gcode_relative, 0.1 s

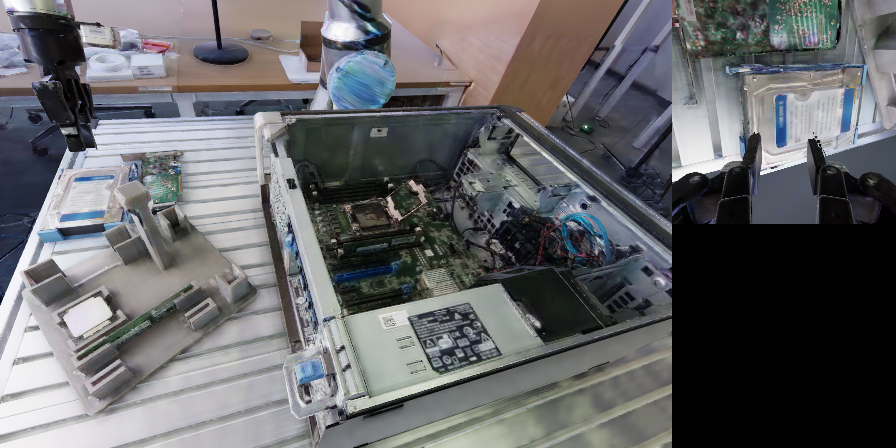R 497 140 82, 0 42 -91, 0 91 42, 36. Camera 269 689 418, -28 -64 -72, -95 29 12

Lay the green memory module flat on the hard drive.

G91 G1 X-0.2 Y-0.3 Z-0.3 A0.0 B0.0 C0.0 S33.9
